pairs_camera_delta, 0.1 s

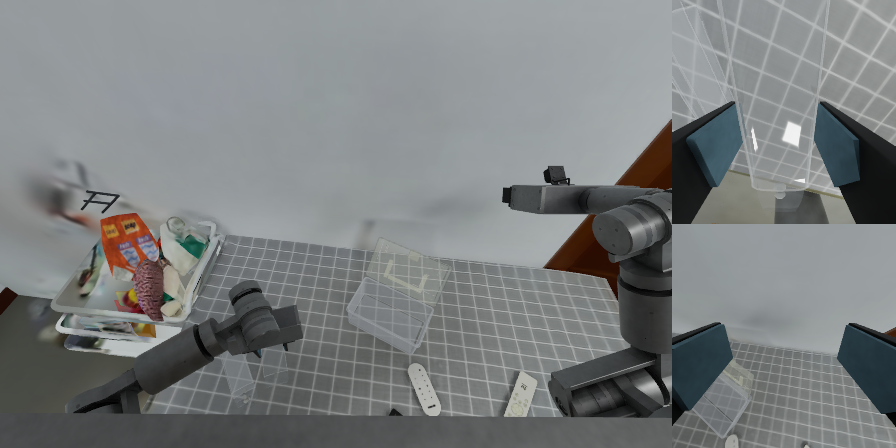R 387 -57 639, -2 -14 99, 100 0 2, 82. L -149 286 747, 0 61 79, 97 -19 15, 53. Base. Camera 851, 0 -66 -75

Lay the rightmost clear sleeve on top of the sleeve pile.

R: position x=+0 y=+0 z=+0 | L: position x=-59 y=+10 z=+2 rotation rx=-0.5 ry=-5.6 rz=-6.0 grip=-11 | base forward=+0 left=+0 turn_left=+0.0
